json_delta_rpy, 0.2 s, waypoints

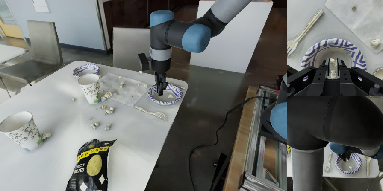R 441 49 51, 0 -1 -100, 70 -71 1, 14. Camera 173 535 457, 47 -64 -62, -83 -56 -4

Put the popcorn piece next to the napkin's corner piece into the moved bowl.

{"arm": {"position": {"x": -1.4, "y": 0.3, "z": -16.6}, "rotation": {"roll": 0.4, "pitch": 0.5, "yaw": 0.1}, "grip": 0.00}}
